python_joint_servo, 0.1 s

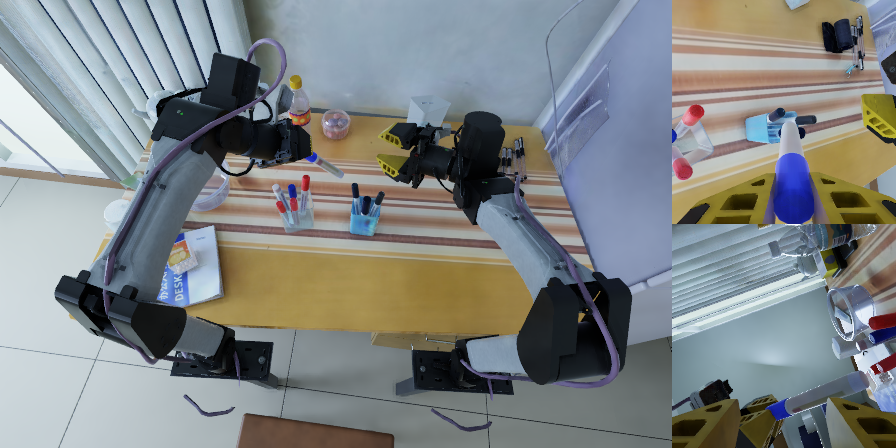R joints 10 83 60 5 -52 92, 372 -59 286, 43 88 -19, -34 -4 -94, 43. L joints -15 85 97 -63 26 -24, 330 96 315, 43 -56 -71, -15 -81 56, 16. Camera -91 18 826, 47 1 -88, 5 -100 1
right.servo_j([0.182, 1.452, 1.050, 0.082, -0.912, 1.609])
right.gripper.move(0.043)
left.servo_j([-0.269, 1.481, 1.687, -1.107, 0.445, -0.419])
left.gripper.move(0.016)

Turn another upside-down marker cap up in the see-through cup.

right.servo_j([0.189, 1.448, 1.049, 0.083, -0.897, 1.613])
right.gripper.move(0.044)
left.servo_j([-0.406, 1.602, 1.896, -1.379, 0.066, -0.328])
left.gripper.move(0.012)
